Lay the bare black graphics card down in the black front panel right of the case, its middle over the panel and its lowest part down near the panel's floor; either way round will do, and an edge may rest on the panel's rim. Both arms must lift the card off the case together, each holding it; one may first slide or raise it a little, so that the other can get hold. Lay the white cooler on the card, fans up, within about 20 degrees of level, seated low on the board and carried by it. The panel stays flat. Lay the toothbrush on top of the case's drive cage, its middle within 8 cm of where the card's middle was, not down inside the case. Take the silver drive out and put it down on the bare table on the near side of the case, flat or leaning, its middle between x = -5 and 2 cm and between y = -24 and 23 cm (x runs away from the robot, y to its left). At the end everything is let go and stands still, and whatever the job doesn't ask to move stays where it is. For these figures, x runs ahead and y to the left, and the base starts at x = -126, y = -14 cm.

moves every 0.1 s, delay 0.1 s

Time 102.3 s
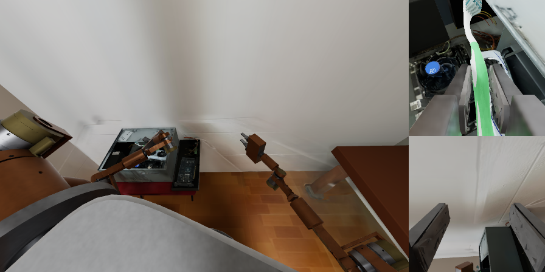C548 R551661391454510588508599493044e605642247 L398676390435569532544500590012e381641315 E523549

L501500512
L502500513500501500500
L502500514
L501500514
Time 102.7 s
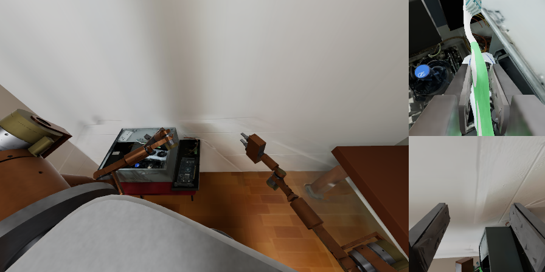C548 R551661391454510588508599493044e605642247 L399676395436569532545500589012e382641318 E523549

L501500514
L501500514
L501500514
L501500513e507500505
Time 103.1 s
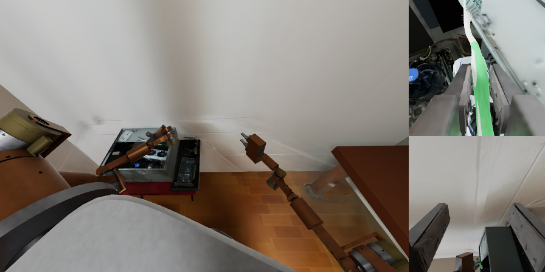C548 R551661391454510588508599493044e605642247 L399676402436569532545500589012e385639323 E523549

L502501512e507500504
L502502513500501500500
L501501514
L501501514
